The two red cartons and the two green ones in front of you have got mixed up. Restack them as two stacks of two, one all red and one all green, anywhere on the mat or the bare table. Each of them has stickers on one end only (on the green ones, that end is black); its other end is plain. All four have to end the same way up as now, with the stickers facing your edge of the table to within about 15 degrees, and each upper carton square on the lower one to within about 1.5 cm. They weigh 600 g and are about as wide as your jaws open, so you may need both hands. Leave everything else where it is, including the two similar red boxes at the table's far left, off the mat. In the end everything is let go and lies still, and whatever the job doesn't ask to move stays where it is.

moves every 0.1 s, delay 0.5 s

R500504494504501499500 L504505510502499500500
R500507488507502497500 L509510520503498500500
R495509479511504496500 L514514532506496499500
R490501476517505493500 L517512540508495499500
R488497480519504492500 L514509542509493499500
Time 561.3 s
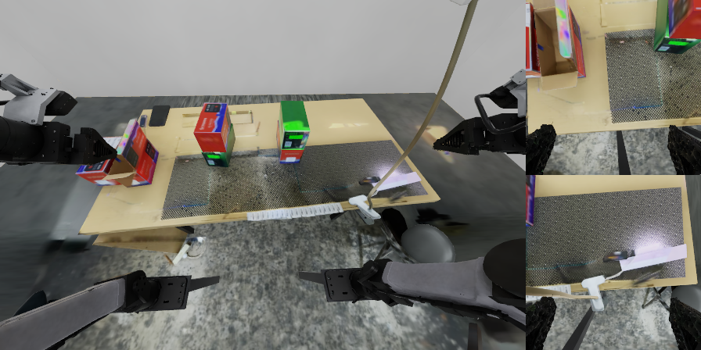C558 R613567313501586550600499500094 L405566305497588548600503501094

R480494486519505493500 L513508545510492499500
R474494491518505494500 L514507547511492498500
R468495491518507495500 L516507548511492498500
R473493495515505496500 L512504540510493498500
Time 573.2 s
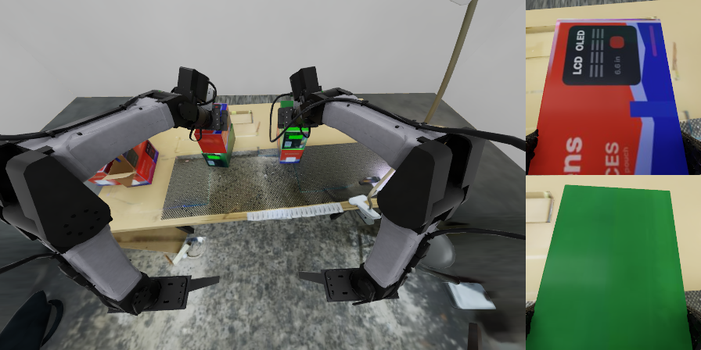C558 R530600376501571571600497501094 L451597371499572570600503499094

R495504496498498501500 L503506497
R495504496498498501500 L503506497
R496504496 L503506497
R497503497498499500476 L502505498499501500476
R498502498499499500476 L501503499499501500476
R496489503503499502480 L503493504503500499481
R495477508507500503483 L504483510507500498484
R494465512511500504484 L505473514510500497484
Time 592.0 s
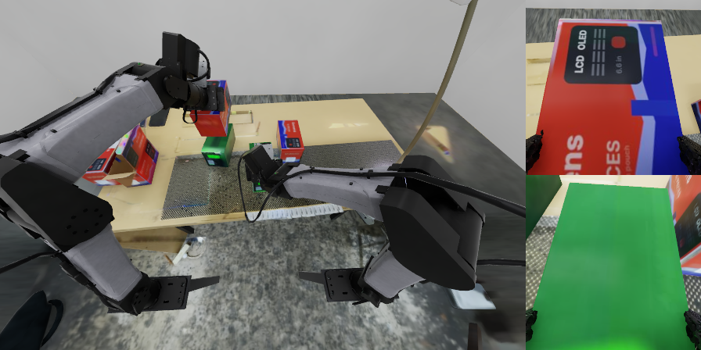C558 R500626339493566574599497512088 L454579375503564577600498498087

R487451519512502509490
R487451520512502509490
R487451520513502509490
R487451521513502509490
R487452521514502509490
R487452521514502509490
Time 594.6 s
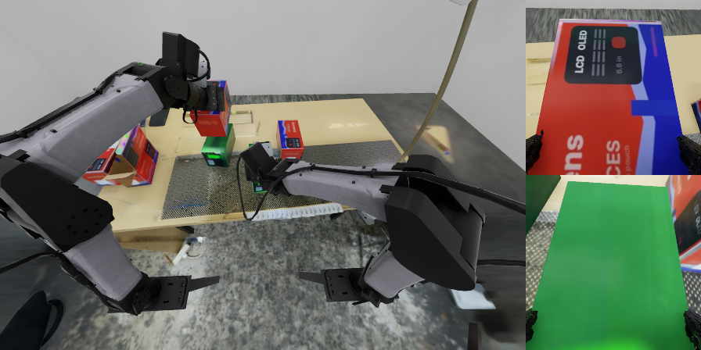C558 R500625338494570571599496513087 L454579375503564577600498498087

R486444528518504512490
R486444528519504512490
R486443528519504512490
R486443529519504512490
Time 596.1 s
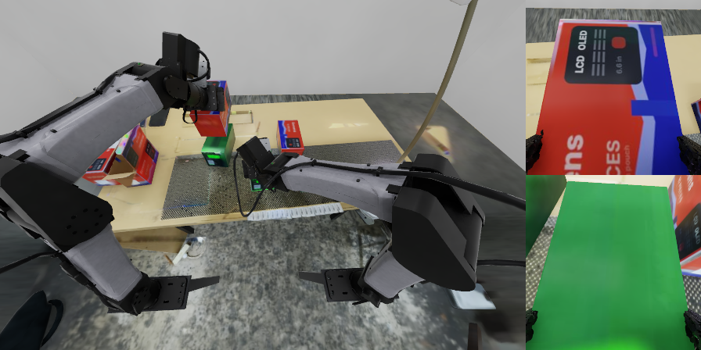C558 R498621339493571571599496513087 L454579375503564577600498498087

R490450526517504511490
R490450526517504511490
R490450526517504511490
R490450526517504511490
R490450526517504511490
R490450526517504511490
R491453524517504511490
R494460521515504510490
R495468516512503509490
R495472513510502508490
R494472512510501508490
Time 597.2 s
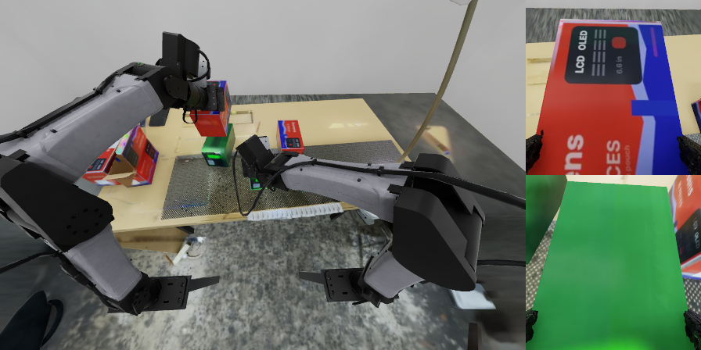C558 R497619340493569572599497513087 L454579375503564577600498498087

R494472512510501508490
R492467505509502508490
R489462497509503507490
R487459486508503507490
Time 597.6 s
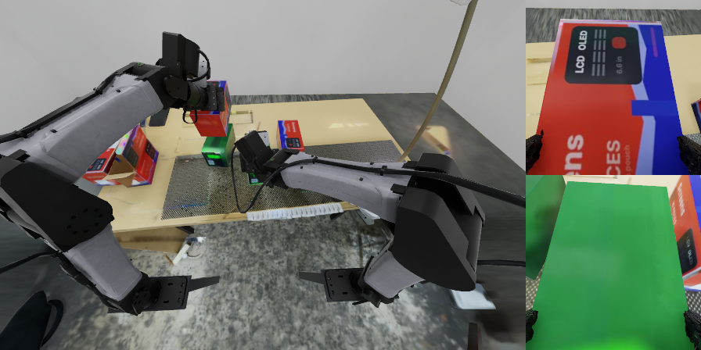C558 R496615342493565575599498512087 L454579375503564577600498498087

R483459474507503508490
R486469464505503507490
R492480460503504505490
R500488470502505504490
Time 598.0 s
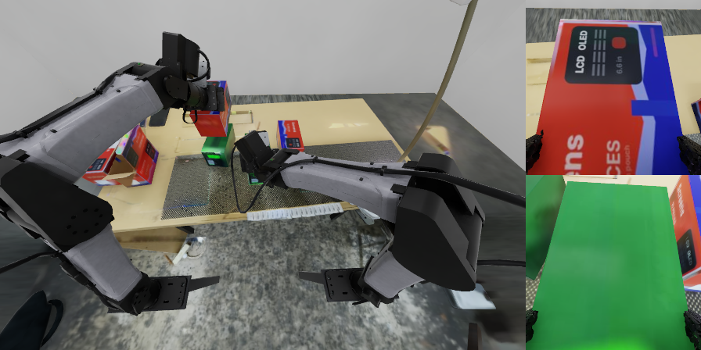C558 R496615342493565575599497512087 L454579375503564577600498498087

R502494469501506502490
R501499467501507501490
R499501465501506500490
R489507469501505499490
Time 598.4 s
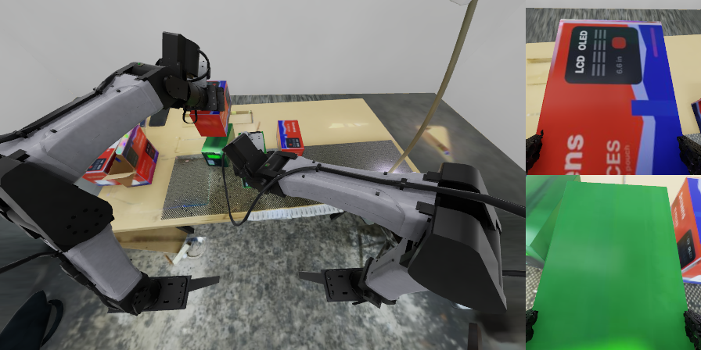C558 R491608335492563577599498513087 L454579375503564577600498498087

R482512478501506498490
R480514488501507497490
R474520504502507497490
R473528513502507497490
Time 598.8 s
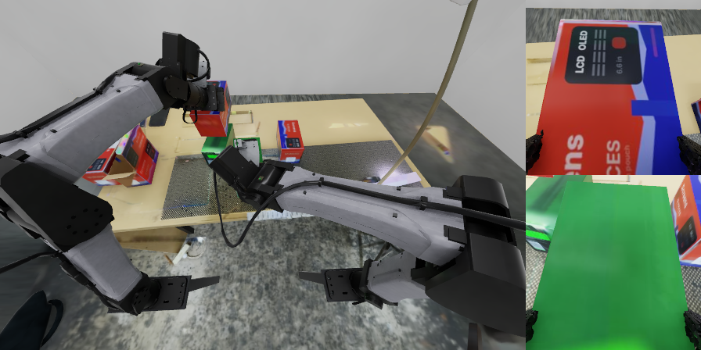C558 R487606323491564577599498512087 L454579375503564577600498498087

R475530518502507496490
R487538516502506496490
R498544512503505496490
R507546509503505496490
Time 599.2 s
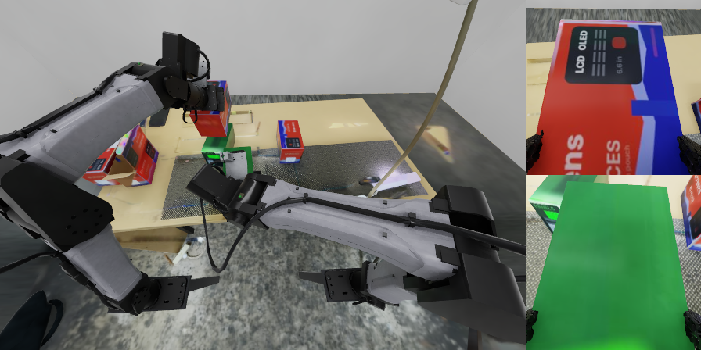C558 R481606314491565576599499513087 L454579375503564577600498498087

R509547506502505496490
R512547504501504495490
R513543502500504495490
R513538502500503495490
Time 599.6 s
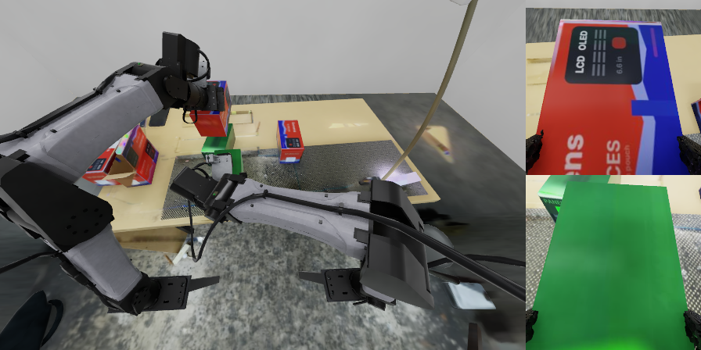C558 R470613317493565575599498511087 L454579375503564577600498498087

R511535502500503496490
R510533501500503496490
R511534500500503495490
R512535500499503495490
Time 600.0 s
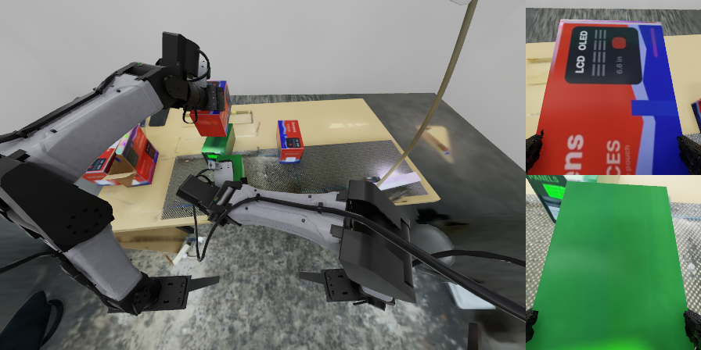C558 R471622317495566575599496511087 L454579375503564577600498498087

R513538500499503494490
R514539500498503494490
R513539500498503494490
R513538500498503494490
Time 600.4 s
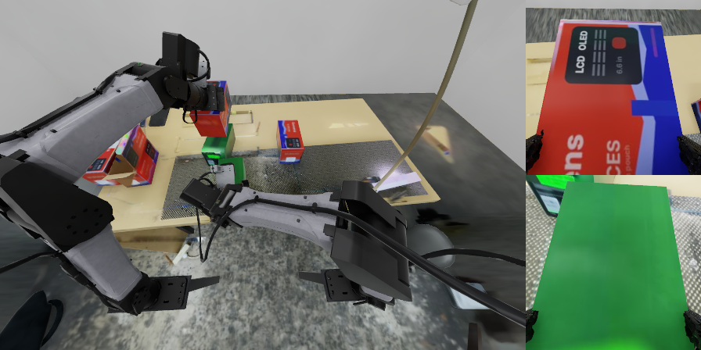C558 R471624317495567574599495511087 L454579375503564577600498498087

R513538499498503494490
R513537499498503494490
R513537499498503494490
R513537499498503494490
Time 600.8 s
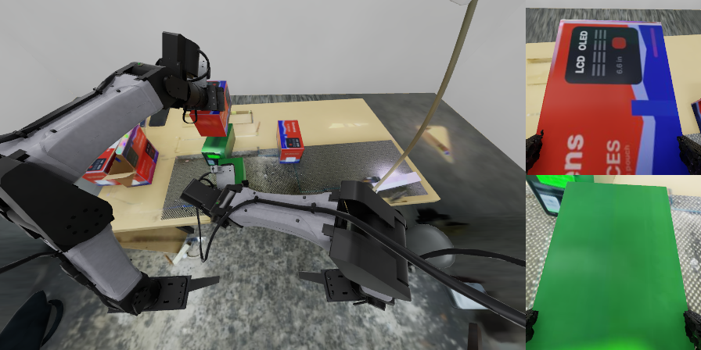C558 R471625317495567574599495511087 L454579375503564577600498498087

R513537499498503494490
R513537499498503494490
R513536499498502494490
R512535498498502494490
R512535498498502494490
R510521497498501496508
R507506495498500498500
R506499495499499499500
R506499495499499498514
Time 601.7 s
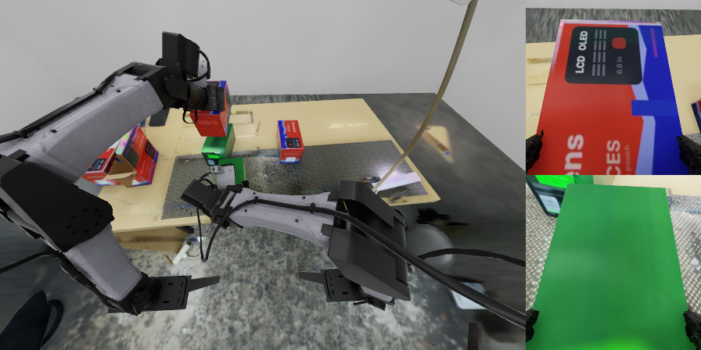C558 R471625317495566575599495510087 L454579375503564577600498498087

R507500496498499498507
R507500496
R506502495497499498500
R506502494497499498500
